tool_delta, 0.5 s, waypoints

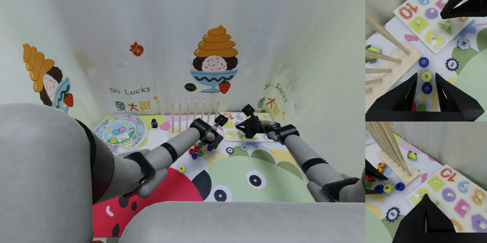R 275 612 547, -57 61 55, 70 1 72, 0. L 152 635 483, 40 82 41, 70 1 -71, 41. Base. Camera 682, 0 72 69, 100 0 0

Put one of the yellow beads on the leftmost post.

R500500500500500500500 L495498510500501500501 B500500500
